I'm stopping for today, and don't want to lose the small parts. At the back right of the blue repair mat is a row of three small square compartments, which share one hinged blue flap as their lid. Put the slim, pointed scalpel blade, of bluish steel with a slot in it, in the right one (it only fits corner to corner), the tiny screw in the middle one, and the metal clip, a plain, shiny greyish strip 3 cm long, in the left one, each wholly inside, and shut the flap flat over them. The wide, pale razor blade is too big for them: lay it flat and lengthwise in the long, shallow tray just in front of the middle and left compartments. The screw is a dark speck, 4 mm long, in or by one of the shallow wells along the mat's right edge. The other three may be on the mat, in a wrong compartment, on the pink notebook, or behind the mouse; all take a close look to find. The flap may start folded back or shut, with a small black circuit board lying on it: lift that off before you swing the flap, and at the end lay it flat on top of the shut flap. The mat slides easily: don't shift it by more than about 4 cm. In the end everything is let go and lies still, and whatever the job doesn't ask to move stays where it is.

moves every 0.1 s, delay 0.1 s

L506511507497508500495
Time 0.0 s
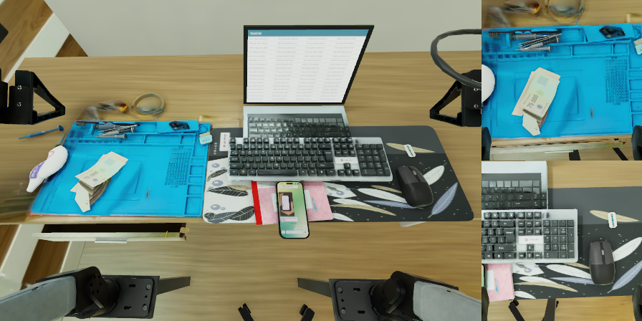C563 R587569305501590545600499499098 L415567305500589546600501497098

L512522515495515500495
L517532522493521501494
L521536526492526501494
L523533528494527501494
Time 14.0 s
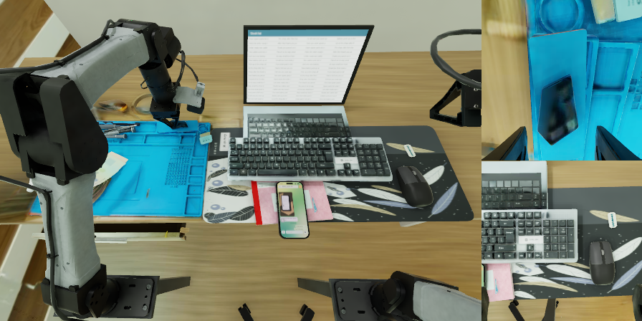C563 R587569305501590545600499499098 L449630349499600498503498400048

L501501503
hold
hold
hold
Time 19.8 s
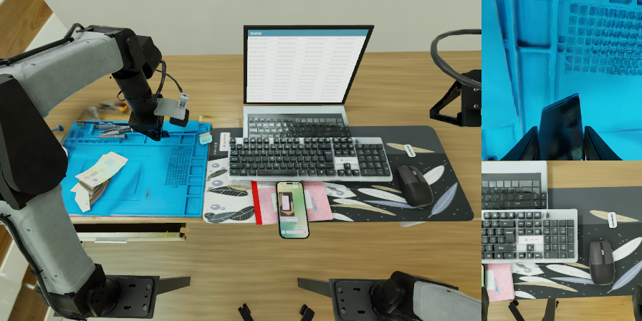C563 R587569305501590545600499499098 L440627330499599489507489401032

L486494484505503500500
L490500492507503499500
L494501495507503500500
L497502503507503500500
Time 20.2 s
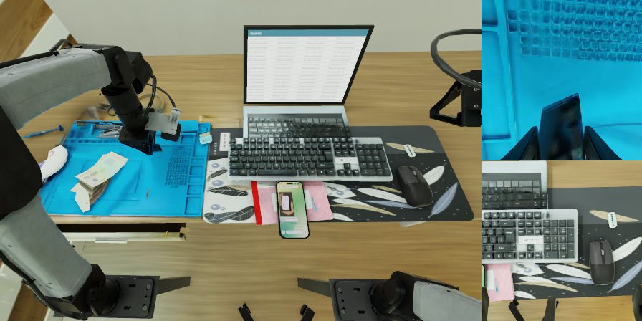C563 R587569305501590545600499499098 L436630323499599488507488401032

L498501508508503500500
L499500508508503499500
L499496507507502500500
L499494508507502500500
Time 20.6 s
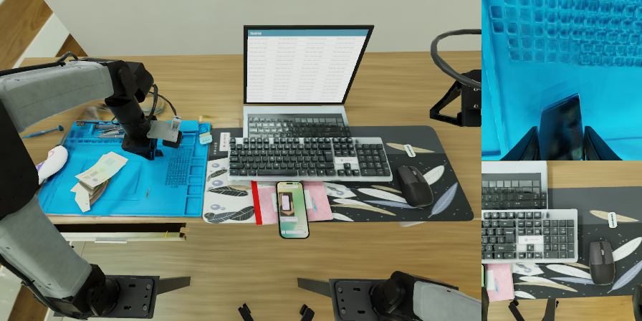C563 R587569305501590545600499499098 L436635323499599490506490401032

L499493508507502500500
L499495506506502500500
L498495505506502500500
L499495506506502500500
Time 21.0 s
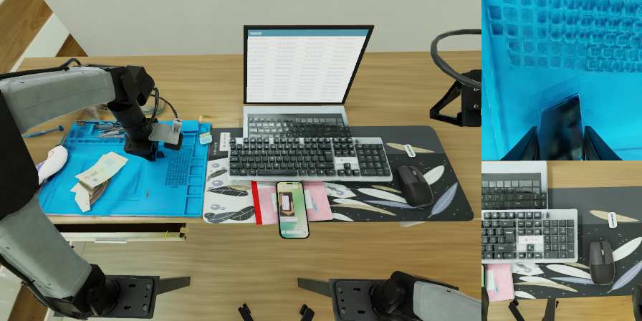C563 R587569305501590545600499499098 L436637323499600492506492401032

L499493506505502500500
L499490506505502500500
L499488506505502500500
L498488505504502500500
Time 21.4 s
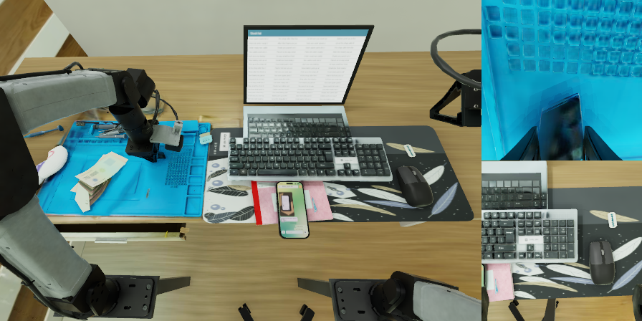C563 R587569305501590545600499499098 L436639323499600493506493400032

L498488504504502500500
L498488504504502500500
L499488503503502500500
L499492502
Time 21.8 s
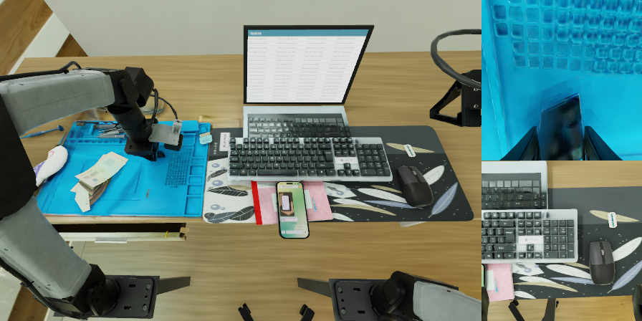C563 R587569305501590545600499499098 L435637324500600496505496400032

L499496501
hold
hold
hold
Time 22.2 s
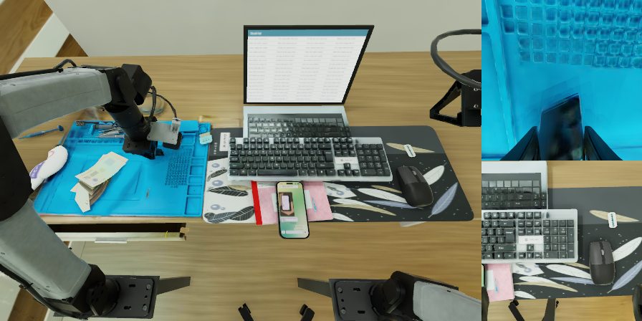C563 R587569305501590545600499499098 L435636324499600496504497400032

hold
hold
hold
hold
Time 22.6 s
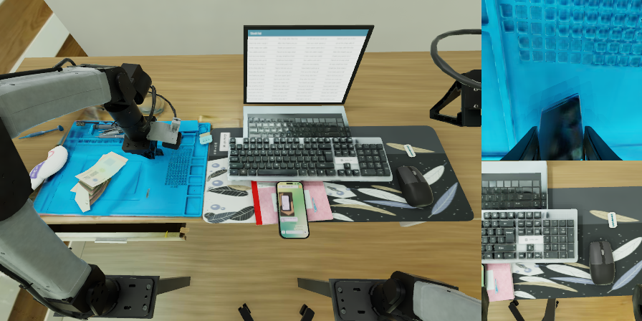C563 R587569305501590545600499499098 L435635324499600496504497400032

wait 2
L500505499
L499508499
L499508499
L499511498501500500500
L499514497
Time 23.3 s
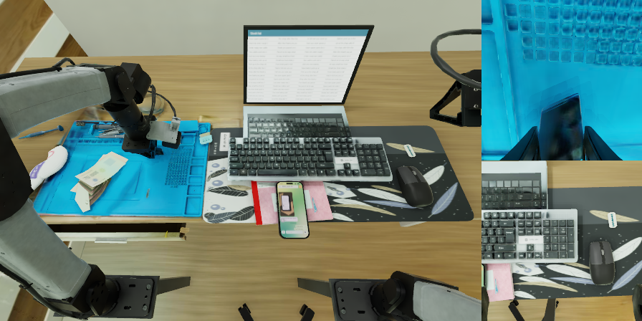C563 R587569305501590545600499499098 L435635325499600497504497400032

L499515496
L499513498
L500511499501501500500
L500510498
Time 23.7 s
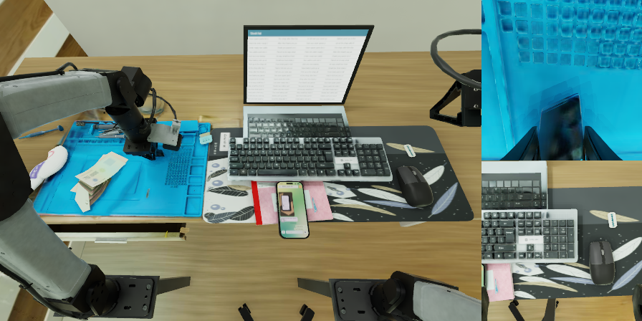C563 R587569305501590545600499499098 L435637325499600498504498400032

L500510496
L500508497
L500508497
L500507496
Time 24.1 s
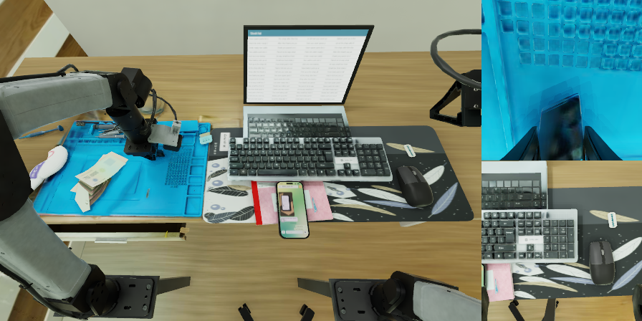C563 R587569305501590545600499499098 L435638325500600499504499400032

L500507496
L500506497
L500504499
L500503500
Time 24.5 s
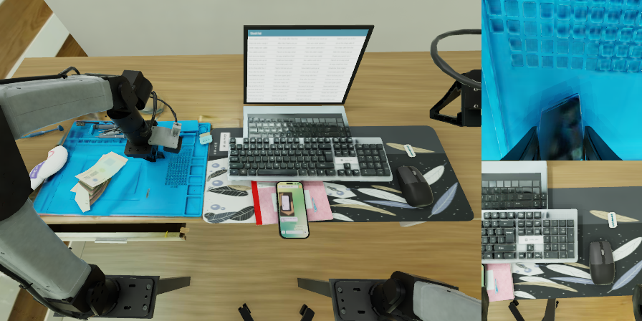C563 R587569305501590545600499499098 L435639324499600498504498400032

L500502499
L500502498
L500502499
L500502499
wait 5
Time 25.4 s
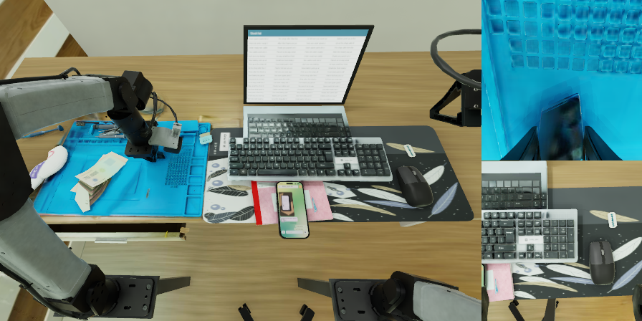C563 R587569305501590545600499499098 L435640324499600498503498400032

hold
hold
hold
L500500500500500500514
L500500500500500500512
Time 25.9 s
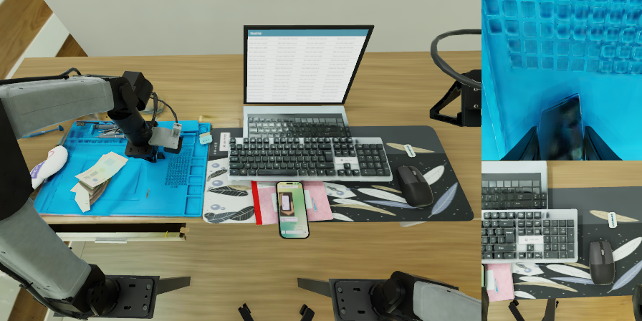C563 R587569305501590545600499499098 L435640324499600498503498400034

L500500500500500500508
hold
hold
hold
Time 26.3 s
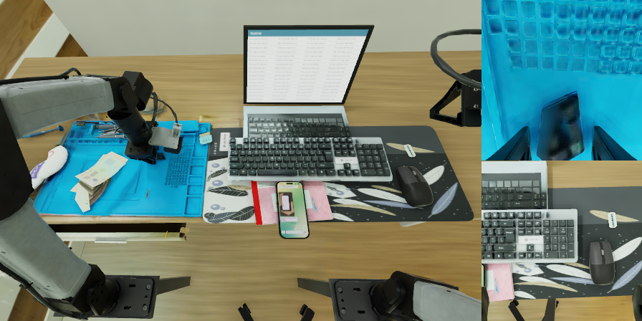C563 R587569305501590545600499499098 L435640324499600498503498400044

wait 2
L500491500
L500482500498500500500
L500472501496500500500
L501465504496499500500
L502468515493499500500
L502476520490498500500
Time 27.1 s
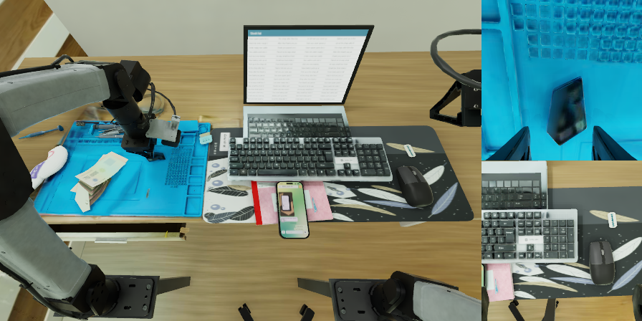C563 R587569305501590545600499499098 L435631327499600497503497400044

L501487516490498500500
L500494511489498499500
L500496506489498499500
L501495512491498499500
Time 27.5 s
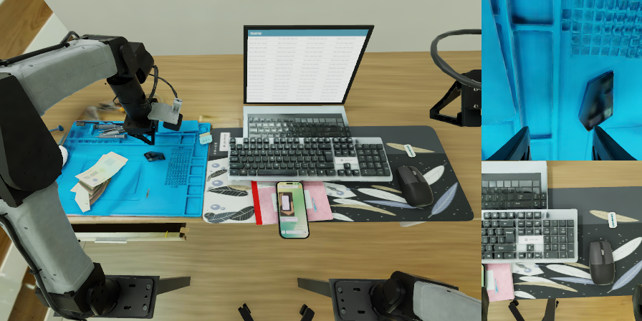C563 R587569305501590545600499499098 L435630335499599490504490401044

L502496510493498498500
L502495505493498498500
L502498500494498498500
L502500498496498498500
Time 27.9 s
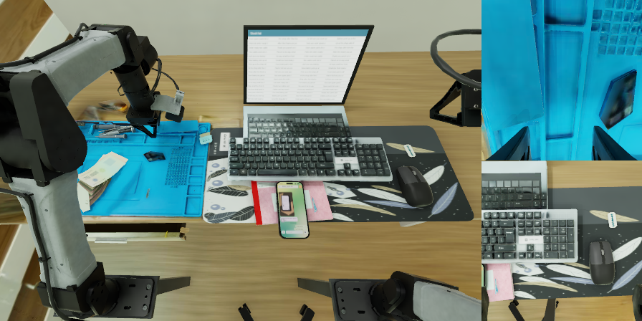C563 R587569305501590545600499499098 L435631340498599485504486401044

L502503496496498498500
L502504498497498497500
L502507499497498497500
L503505499498498497500
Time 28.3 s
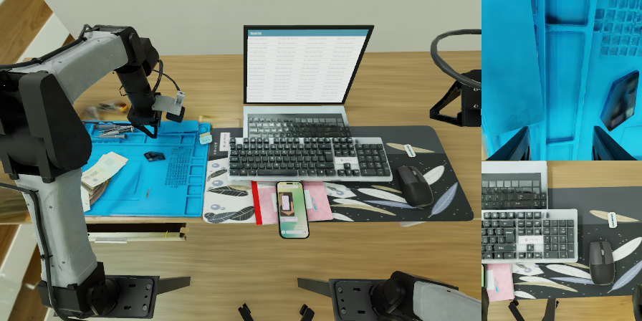C563 R587569305501590545600499499098 L435633340498598482505482402044

L503501500
L503498501
L503498501
L503498501
L503498501
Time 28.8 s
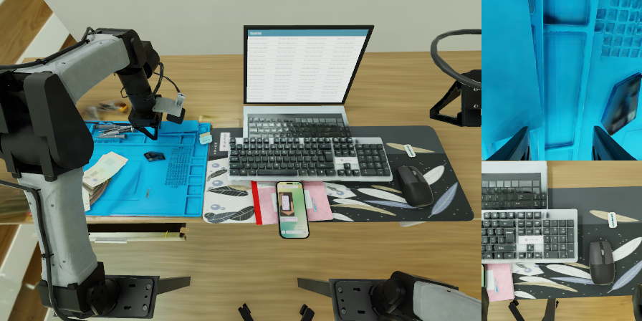C563 R587569305501590545600499499098 L435634340499598481505482402044

L503498501
L502498501
hold
hold
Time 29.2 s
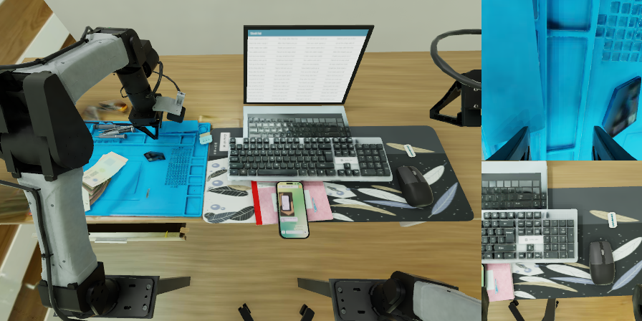C563 R587569305501590545600499499098 L436633341501598482505482402044

L500500498
L499500498
hold
hold
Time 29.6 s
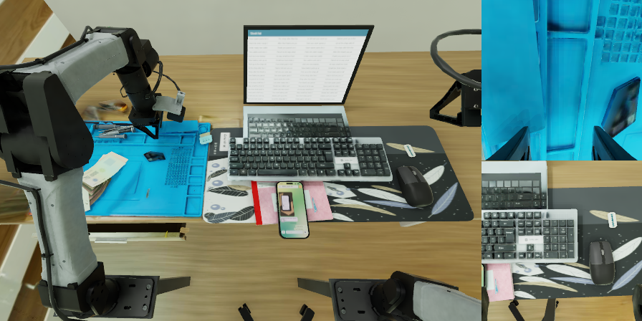C563 R587569305501590545600499499098 L436633340501598482505482402044

hold
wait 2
L500500500500500501494
L500500500500500501494
L500500500500500501488
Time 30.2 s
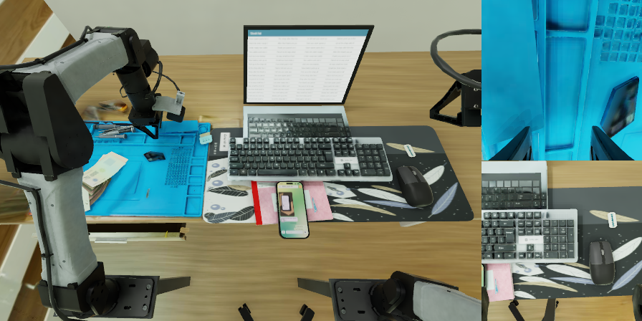C563 R587569305501590545600499499098 L436633340501598481506481402040

L500500500500501501488
L500500500500501501488
L500500500500501501488
L500500500500501501488
